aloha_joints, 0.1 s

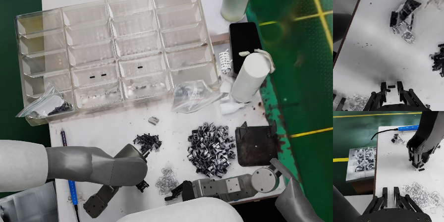R joints -20 28 -23 -94 -3 -15 57, 179 -5 15, 1 93 -37, 100 -1 0, 12. L joints -84 25 126 -110 58 -41 -43, 255 73 14, 0 0 -100, 83 55 0, 21. Camera 105 17 1117, 28 -5 -96, -19 -98 0
[-1.459, 0.431, 2.197, -1.916, 1.004, -0.723, -0.752, 0.29, -0.355, 0.494, -0.397, -1.635, -0.054, -0.268, 0.987, 0.17]

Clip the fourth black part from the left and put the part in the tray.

[-1.450, 0.428, 2.199, -1.905, 1.011, -0.720, -0.746, 0.29, -0.350, 0.489, -0.401, -1.618, -0.057, -0.277, 0.985, 0.19]
